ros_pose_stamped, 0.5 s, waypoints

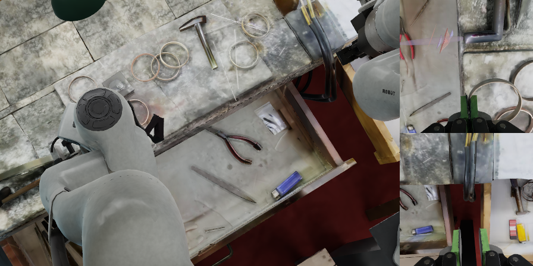R 384 -338 129, 18 0 -98, 0 -100 0, 24. L 450 151 45, 2 3 -100, 100 2 2, 4. Camera 157 136 1275, 20 -11 -97, -49 -87 0
right_pose: {position: {x: 0.3836, y: -0.3383, z: 0.1292}, orientation: {x: 0.996, y: 0.000, z: 0.089, w: 0.000}}
right_gripper: {position: 0.0236}
left_pose: {position: {x: 0.4499, y: 0.1509, z: 0.0452}, orientation: {x: -0.700, y: -0.714, z: -0.018, w: 0.002}}
left_gripper: {position: 0.0037}

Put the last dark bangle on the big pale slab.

right_pose: {position: {x: 0.3842, y: -0.3381, z: 0.1292}, orientation: {x: 0.996, y: -0.005, z: 0.084, w: 0.002}}
right_gripper: {position: 0.0235}
left_pose: {position: {x: 0.4484, y: 0.1481, z: 0.0456}, orientation: {x: -0.708, y: -0.706, z: -0.003, w: -0.004}}
left_gripper: {position: 0.0000}
